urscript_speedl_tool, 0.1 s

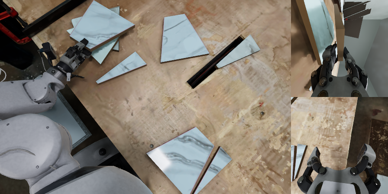R 493 589 -235, 52 59 62, 77 -2 -63, 121. L -218 652 361, 50 13 85, 7 -99 12, 18. Camera 753, 2 97 23, 100 -2 0

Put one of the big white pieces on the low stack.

speedl(in_tool([0.000, 0.000, 0.000, 0.00, 0.00, 0.00]), a=5) # right
rq_move(0) # right
speedl(in_tool([-0.003, -0.038, 0.011, 0.13, 0.01, -0.07]), a=5) # left
rq_move(255) # left
